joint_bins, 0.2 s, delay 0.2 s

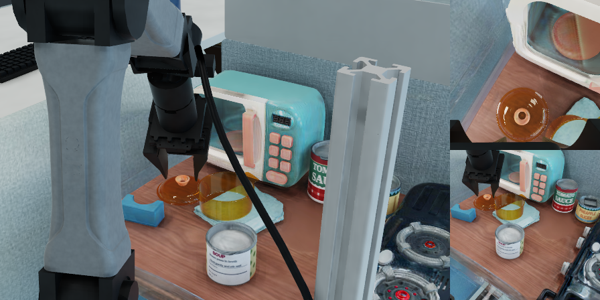R joints 27 104 64 -20 -1 -2, 348 177 55, 43 24 -87, 48 -88 -1, 46. Camera -224 -315 511, 71 51 -48, 58 -81 0

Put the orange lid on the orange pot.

128 128 129 128 128 128 157
